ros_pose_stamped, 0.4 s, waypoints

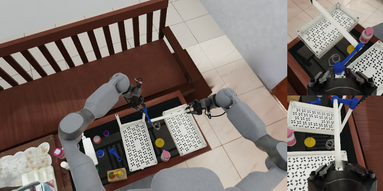R 530 -207 278, 10 53 -84, 94 22 25, 15. L 552 45 268, -18 -41 -89, -91 42 -1, 26. Camera 65 52 1461, 44 -1 -90, -3 -100 -1
right_pose: {position: {x: 0.5296, y: -0.2075, z: 0.2776}, orientation: {x: -0.570, y: -0.772, z: -0.254, w: 0.123}}
right_gripper: {position: 0.0153}
left_pose: {position: {x: 0.5522, y: 0.0450, z: 0.2682}, orientation: {x: 0.524, y: -0.820, z: 0.129, w: 0.191}}
left_gripper: {position: 0.0259}

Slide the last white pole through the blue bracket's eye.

right_pose: {position: {x: 0.4988, y: -0.0845, z: 0.2769}, orientation: {x: -0.567, y: -0.773, z: -0.256, w: 0.126}}
right_gripper: {position: 0.0000}
left_pose: {position: {x: 0.5523, y: 0.0452, z: 0.2681}, orientation: {x: 0.524, y: -0.820, z: 0.129, w: 0.190}}
left_gripper: {position: 0.0000}
